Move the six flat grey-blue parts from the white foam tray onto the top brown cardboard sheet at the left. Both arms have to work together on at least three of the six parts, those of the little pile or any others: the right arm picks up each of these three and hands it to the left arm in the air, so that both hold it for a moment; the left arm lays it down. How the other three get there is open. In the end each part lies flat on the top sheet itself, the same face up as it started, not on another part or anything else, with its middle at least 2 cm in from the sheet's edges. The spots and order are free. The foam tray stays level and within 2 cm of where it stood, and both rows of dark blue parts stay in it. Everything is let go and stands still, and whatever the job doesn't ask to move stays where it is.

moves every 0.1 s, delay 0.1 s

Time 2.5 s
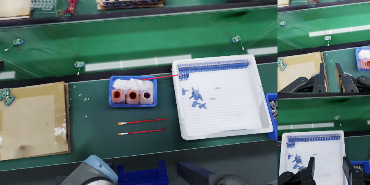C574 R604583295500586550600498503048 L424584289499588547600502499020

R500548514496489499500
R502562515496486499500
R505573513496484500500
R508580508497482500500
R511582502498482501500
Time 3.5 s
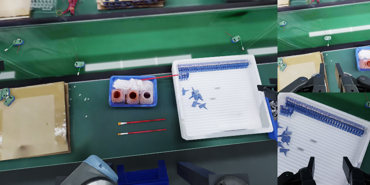C574 R610642296477589541588500548048 L424584289499588547600502499020

R505534482503490502500
R502521488502494501500
R501509494501497500500
R500502499
hold
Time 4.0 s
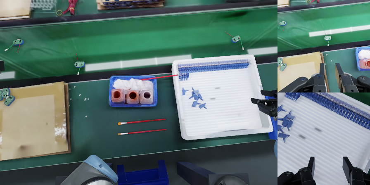C574 R612654290471587540582500558048 L424584289499588547600502499020

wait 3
L501501502
L504504506500502500500
L509509513499503500500
L515515520498505500500
L523521527498505499500
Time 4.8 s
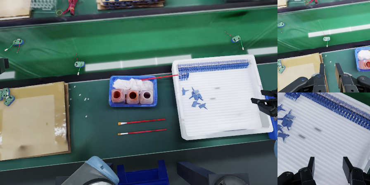C574 R612654290471587540581500558048 L426586292500588547600502496020

L531526532498507499500
L541531535498508499500
L552535536498509500500
L564540535498509500500
L575544532498509500500
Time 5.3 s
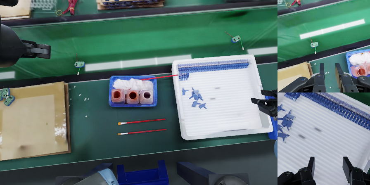C574 R612654290471587540581500558048 L444598306506590544599501485020

L586548526498510500500
L594551517499510500500
L601553507500511500500
L605554495500510500500
L606553483501510500500
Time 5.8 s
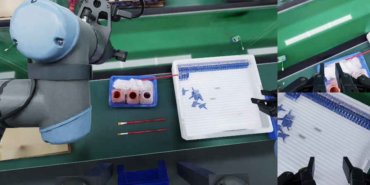C574 R612654290471587540581500558048 L484620315513590541595501469020

L604552472501510500500
L598551462501510500500
L590548455501509499500
L579544450501508499500
L568538450501507498500
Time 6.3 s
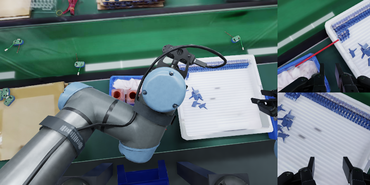C574 R612654290471587540581500558048 L529643300519589540589501455020

L556533452501506499500
L543527459501505499500
L530520468501503499500
L518512480
L508506490
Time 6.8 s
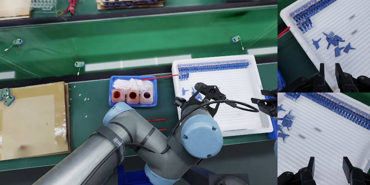C574 R612654290471587540581500558048 L550655281524588540586500448020

L502502497
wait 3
L501501501499500500500
L505505505496496500500
L511509511492491501500
L517514517488485501500
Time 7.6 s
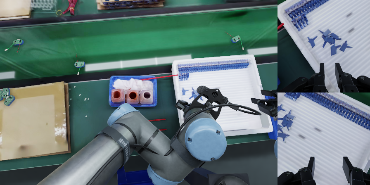C574 R612654290471587540581500558048 L552658281523589538587499451020

L521517519485480502500
L523521521484476502500
L523523521483473504500
L522525520483472505500
L521525518483471506500
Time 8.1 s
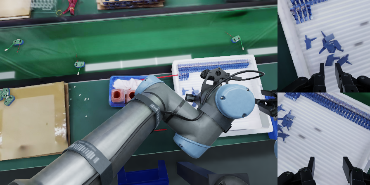C574 R612654290471587540581500558048 L561666289509597521599495484020

L519525515485472507500
L516523513487473509500
L513520510489476509500
L510517508492479508500
L507513505494484506500
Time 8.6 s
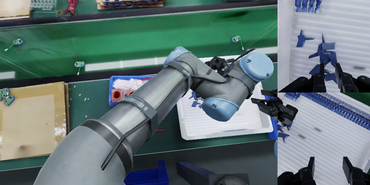C574 R612654290471587540581500558048 L569677295492600500596508525020

L504508503496490504500
L502503501498496502500
hold
hold
hold
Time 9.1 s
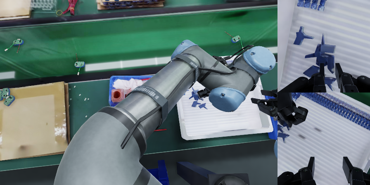C574 R612654290471587540581500558048 L570680296487599495592514536020

hold
L501501501
L501502501
L501502500500499500500
L501502500
L501503499
L500503500
L500503499500499500500
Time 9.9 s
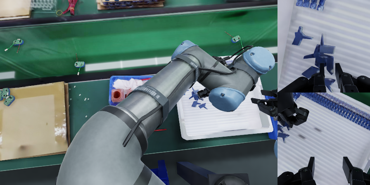C574 R612654290471587540581500558048 L570680296487599495592514537020

L500503499
L500504499
L500504499500499500500
L500503499
L500504499
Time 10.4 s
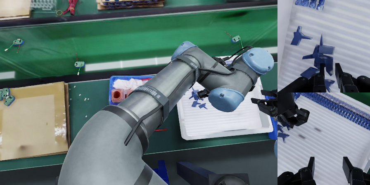C574 R612654290471587540581500558048 L571682296487599495591514538020

L500504499500499500500
L500504499
L500503498
L500503498
L500503499
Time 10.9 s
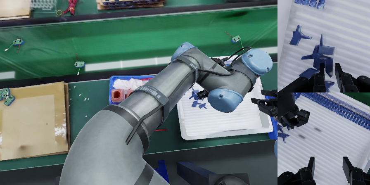C574 R612654290471587540581500558048 L571683296487599495591514539020

L500502499
L500502499
hold
hold
L500502499
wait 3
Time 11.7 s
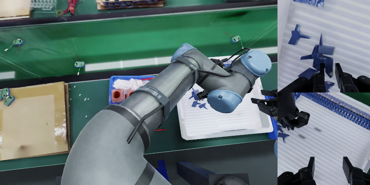C574 R612654290471587540581500558048 L571684296487599495591514539020

L500501500
hold
hold
hold
hold
L500499500
L499498499
L499497499
L499498499
L500498500
L500498501
L500498501
L500498501
L501499501
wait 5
L500500501500499500480
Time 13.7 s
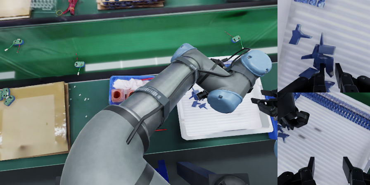C574 R612654290471587540581500558048 L571683296487599495591514539020

L500500500500499500480
L500501500500499500482
L500501500500500500487
L500501500500500500487
L499501500500500500487
L498491500
L497482499
L489466498500495500490
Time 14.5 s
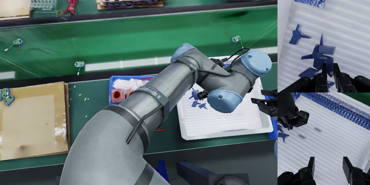C574 R612654290471587540581500558048 L570682296487599494591514540014

L484456498501490499490
L471449497502482499490
L464450495502479499490
L457451494502476499490
L456453493502477499490
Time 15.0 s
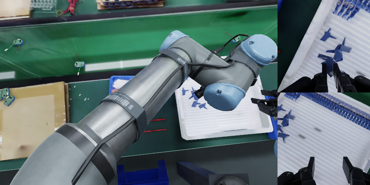C574 R612654290471587540581500558048 L559663294489599494580513559014

L453456492503477499490
L451457492503477499490
L449459492503477499490
L448460493502477498490
L448462492502477498490
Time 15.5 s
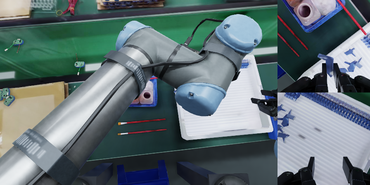C574 R612654290471587540581500558048 L538644291493600494554509584014

L447462492502476499490
L454468492502479499490
L460473494502481499490
L478486496502490499490
L491493498501495500490
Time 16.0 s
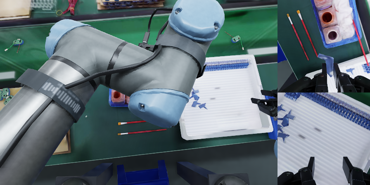C574 R612654290471587540581500558048 L517630288497600495524505597014

hold
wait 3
L495501503
L483507511500498500490
L465517521500496500490
L445527530500494499490
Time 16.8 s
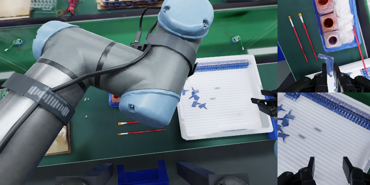C574 R612654290471587540581500558048 L513631290497600496521505598013

L427536533501492499490
L411541532501490499490
L399546526501489499490
L390549517501488499490
L386550504501488499490
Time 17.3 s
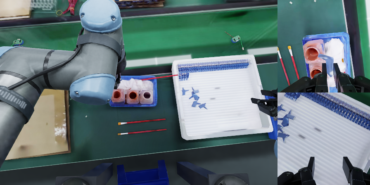C574 R612654290471587540581500558048 L476648304499600497507503600013

L387549490501487499490
L392548478501487499490
L401545467502487500490
L413541460501489500490
L427536456501490500490
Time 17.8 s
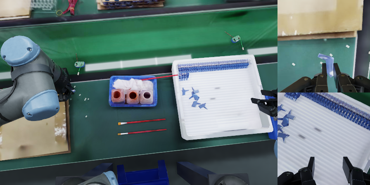C574 R612654290471587540581500558048 L428670297500600499487501599013

L441531457501491500490
L456525461501492500490
L469518470501494500490
L482511481500496500490
L493505491
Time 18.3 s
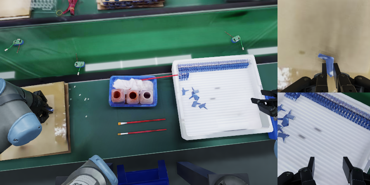C574 R612654290471587540581500558048 L405681280500600500475500597013

L499501497
hold
hold
hold
L500500500500501500522
L500500500500501500522
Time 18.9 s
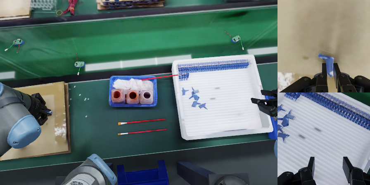C574 R612654290471587540581500558048 L404682279500600500474500597013

L500500500500500500522
L500500500500499500512
L504492501
L508483501
L520470503500506500500
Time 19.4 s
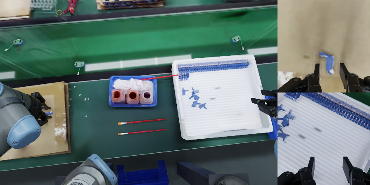C574 R612654290471587540581500558048 L405681279500600499474501596035

L530465504500511501500
L542460507500518501500
L547459507499521501500
L551458508499523501500
L553459507499524501500
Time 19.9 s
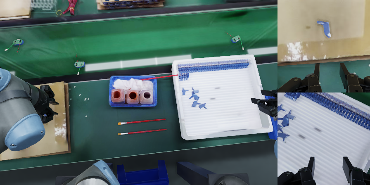C574 R612654290471587540581500558048 L421665281499600499495501600035

L554460507499523501500
L554461507499524501500
L554461508499523501500
L554462508499523501500
L555462508499523501500
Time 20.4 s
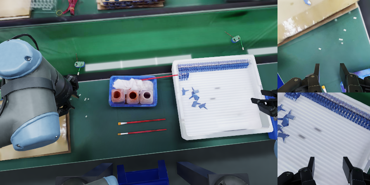C574 R612654290471587540581500558048 L445647284497600497532503595035

L555464507499523501500
L556464508499524500500
L556464508498523500500
L549469507498521501500
L541474505499518501500
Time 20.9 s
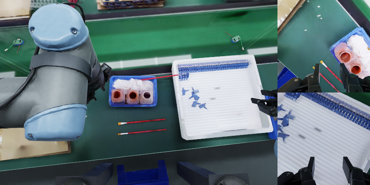C574 R612654290471587540581500558048 L470631287495600497563506577035

L522486503500511501500
L510493502500505500500
hold
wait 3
L505502504500501500500
L517506514500504500500
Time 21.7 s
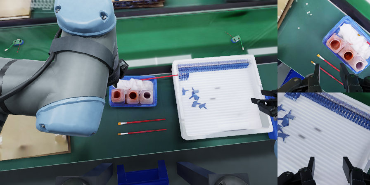C574 R612654290471587540581500558048 L478626288494600497572507569035

L536513527500509500500
L557523539499513500500
L577535544499516500500
L595548542499518500500
L609561534499519501500
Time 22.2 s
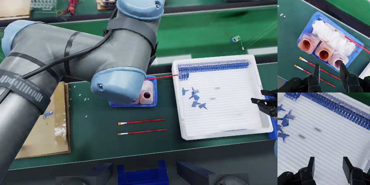C574 R612654290471587540581500558048 L500635302493600497583507555035

L617572522499519501500
L617578508499519501500
L610579495499518501500
L595573485499515501500
L573561482499512501500
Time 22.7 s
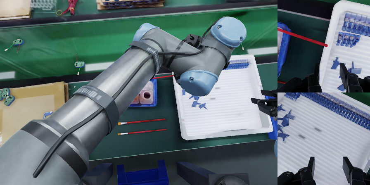C574 R612654290471587540581500558048 L551668308491600498595509529035

L545540486500507500500
L520518493500503500500
L505505498
hold
hold
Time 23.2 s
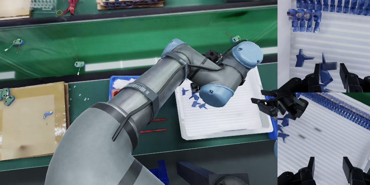C574 R612654290471587540581500558048 L566681303490600498597510521035

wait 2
L500502500
L500503500
L500503500
L500504499
L499504499500501500500
L499504499
L499504499
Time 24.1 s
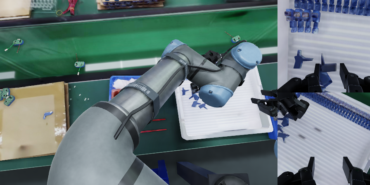C574 R612654290471587540581500558048 L566682303491600498597510520035

L499503499
L499504499
L499503499
L500502500
hold
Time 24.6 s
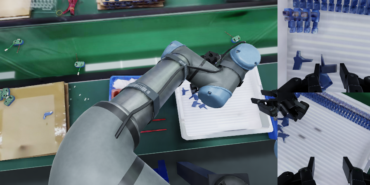C574 R612654290471587540581500558048 L566683303491600499598509520035

hold
hold
hold
L499500499499501500465
L499500499499501500465
L500500500500500500467
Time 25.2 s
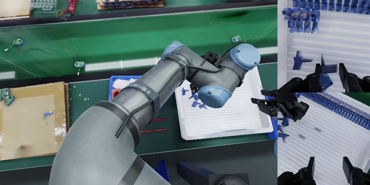C574 R612654290471587540581500558048 L566684303490600498598510519030

L500500501500499500473
L500500501500500500473
L500500500500501500473
L499491500
L497481499
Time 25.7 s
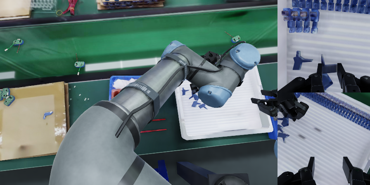C574 R612654290471587540581500558048 L566683303491600498598510519027

L490466496500494500490
L484456495501489500490
L473449491501482500490
L466448487501479500490
L458450485501477499490
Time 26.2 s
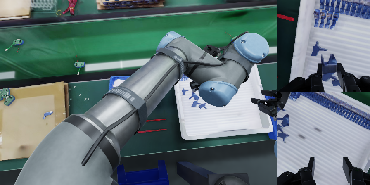C574 R612654290471587540581500558048 L560667301491600498594510533027

L456452484501477499490
L453456483501477499490
L452457483501476500490
L450461482501476500490
L449461482501477500490
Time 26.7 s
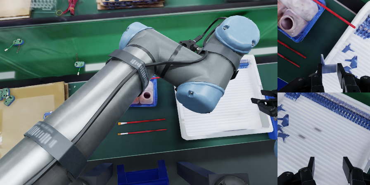C574 R612654290471587540581500558048 L539647294492600496576508565027

L455468483501479500490
L462473486501482500490
L479486491501489500490
L491493496500496500490
hold
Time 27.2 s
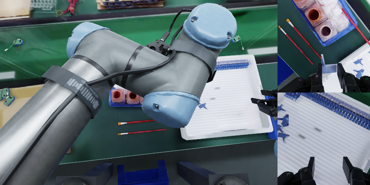C574 R612654290471587540581500558048 L523635288493600496556507583027

hold
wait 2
L497501502500499500490
L486505507500495499490
L470510515501490499490
L453516521501485499490
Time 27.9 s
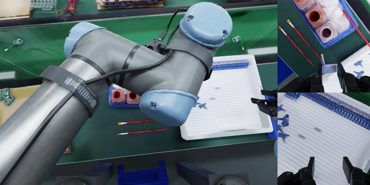C574 R612654290471587540581500558048 L520636290494600495553507584027

L438520524501481500490
L424524525501477500490
L413528521501474499490
L404530516501471499490
L399533506501469499490
